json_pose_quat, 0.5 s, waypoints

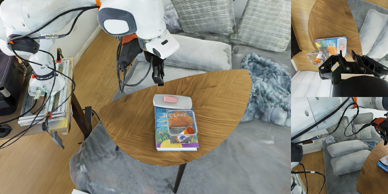R 586 -431 184, 19 -6 -98, 29 96 0, 38. Camera 446 -892 748, 10 57 -82, 99 -17 0
{"arm": {"position": [0.586, -0.431, 0.184], "rotation": [0.101, 0.145, 0.984, -0.014], "gripper": 0.038}}

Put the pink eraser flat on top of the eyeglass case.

{"done": true}
